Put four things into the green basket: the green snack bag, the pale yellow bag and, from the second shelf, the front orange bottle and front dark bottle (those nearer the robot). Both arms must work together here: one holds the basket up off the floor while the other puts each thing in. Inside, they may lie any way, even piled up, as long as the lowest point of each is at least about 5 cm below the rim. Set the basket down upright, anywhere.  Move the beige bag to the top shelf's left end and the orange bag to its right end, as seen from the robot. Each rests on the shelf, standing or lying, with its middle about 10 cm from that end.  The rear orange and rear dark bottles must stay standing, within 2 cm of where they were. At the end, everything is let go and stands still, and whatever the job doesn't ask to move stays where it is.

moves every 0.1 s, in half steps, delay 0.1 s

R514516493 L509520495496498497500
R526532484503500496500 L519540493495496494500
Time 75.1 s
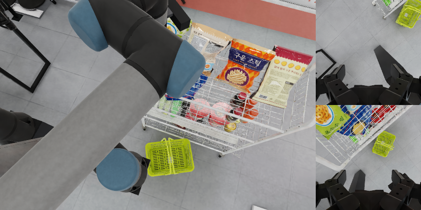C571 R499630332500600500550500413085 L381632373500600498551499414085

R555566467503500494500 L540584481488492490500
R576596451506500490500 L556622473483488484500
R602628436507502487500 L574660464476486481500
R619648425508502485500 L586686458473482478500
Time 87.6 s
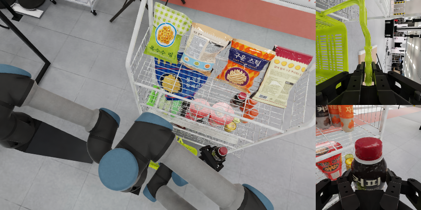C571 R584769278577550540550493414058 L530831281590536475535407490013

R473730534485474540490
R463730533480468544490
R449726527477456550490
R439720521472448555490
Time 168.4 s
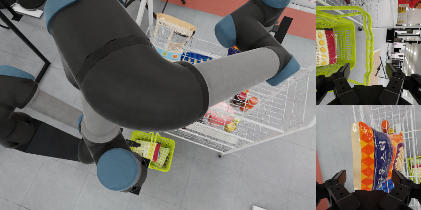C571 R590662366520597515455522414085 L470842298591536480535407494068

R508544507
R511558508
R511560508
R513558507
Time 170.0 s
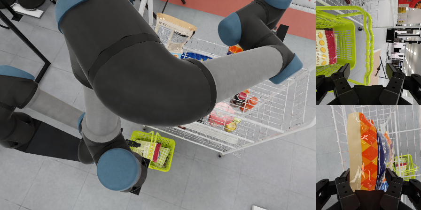C571 R587668358510599498454503411059 L470842298591536480535407494068

R483476459482500509460
R489482470488500506460
R494488480493500504460
R497490486495500503460
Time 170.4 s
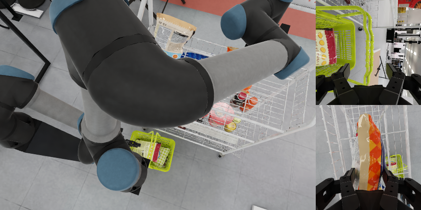C571 R585666354507599491454495411051 L470842298591536480535407494068

R499492489496500502460
R500494491496500502460
R500494491
R501494493
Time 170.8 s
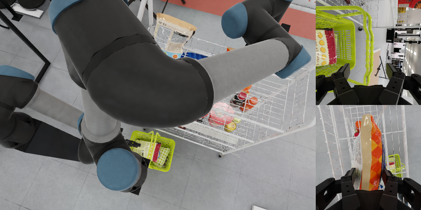C571 R585665353506599490454494411049 L470842298591536480535407494068

R501496493
R501496493
R501496493
R502496495
R504478491
R507460487
R535450477501498497490
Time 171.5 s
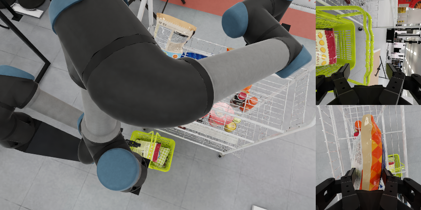C571 R585665353505599489454493411049 L470842298591536480535407494068

R565444469503496496490
R601454464505496497490
R627464459507494496490
R646476456507494496490
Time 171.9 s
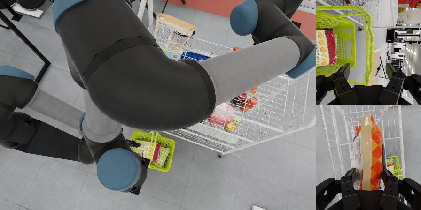C571 R591660350506599490455494411049 L470842298591536480535407494068

R657486455507494496490
R657490455507494496490
R653494456507494496490
R628506465505494497490
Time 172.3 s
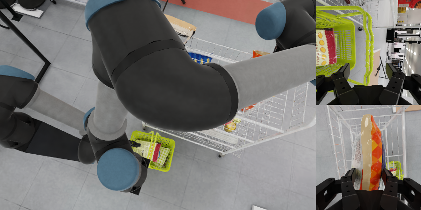C571 R606658346507599493457496410049 L470842298591536480535407494068

R603518473505496497490
R570530484
R547536491
R529528496
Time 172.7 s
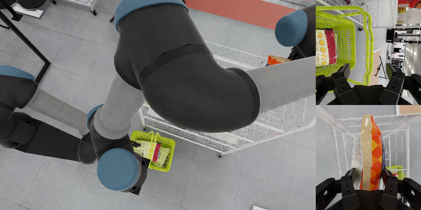C571 R621660342508600495459499409049 L470842298591536480535407494068

R519518497
R512510496
R507504496
R507500496
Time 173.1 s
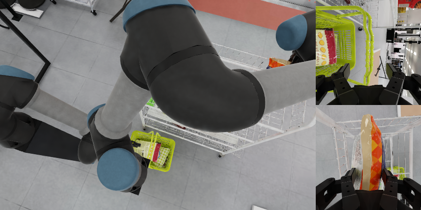C571 R623663342509600496459500409049 L470842298591536480535407494068

R504500495
R504500495
R504498495
R504498495
R504498495
R504498495
R504498495
R504498495
R504498498
hold
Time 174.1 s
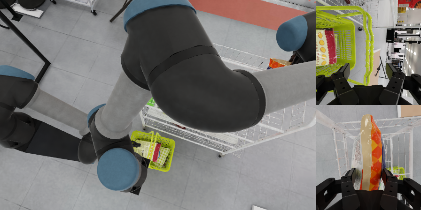C571 R623663342509600496459500409048 L470842298591536480535407494068

hold
hold
hold
R504500512504500498514
R508500523507500496514
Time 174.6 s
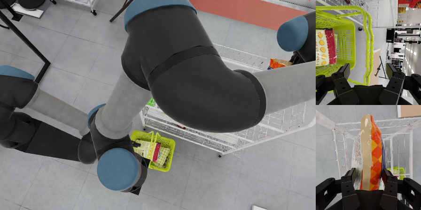C571 R624663342509600496459500409048 L470842298591536480535407494068

R510502533514500493524
R514504540518500491524
R515508546525498487531
R516514548527498486518
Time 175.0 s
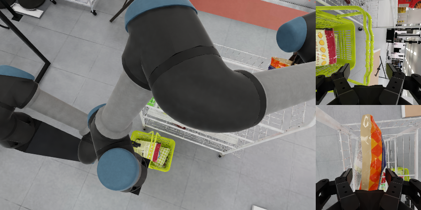C571 R625663345511599501459505409066 L470842298591536480535407494068

R514516545528500488516
R513514538528500488513
R508510528520500492507
R505508518512500494505
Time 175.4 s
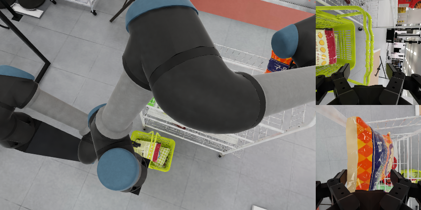C571 R627665350517598512460518410082 L470842298591536480535407494068

R497484506507500496500
R492460497
R483432480
R478410466
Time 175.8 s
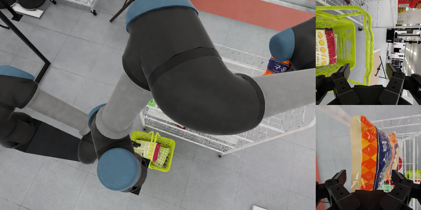C571 R627664351518597516461522411085 L470842298591536480535407494068

R466394425
R455384388
R447394359
R439406340
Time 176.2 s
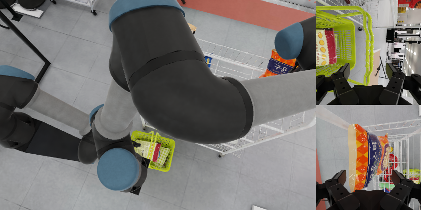C571 R624653344518597516461522411085 L470842298591536480535407494068

R446428357
R453446380
R467466418
R477478451
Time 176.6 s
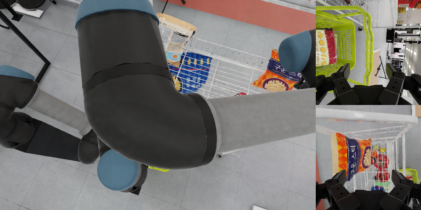C571 R618643327518597516461522411085 L470842298591536480535407494068

R486488473
R491492487
R493496495
R494496497
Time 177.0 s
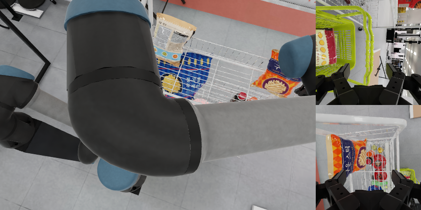C571 R617642322518597516461522411085 L470842298591536480535407494068

R495498498
R496498500
hold
hold
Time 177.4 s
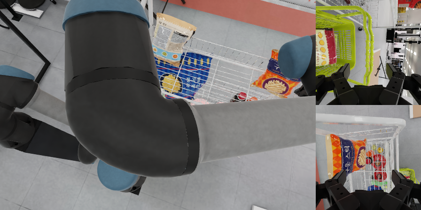C571 R616641322518597516461522411085 L470842298591536480535407494068

hold
hold
hold
hold
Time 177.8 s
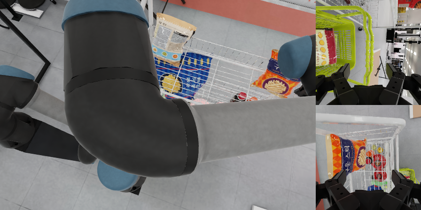C571 R616641322519597516461522411085 L470842298591536480535407494068

hold
hold
hold
hold
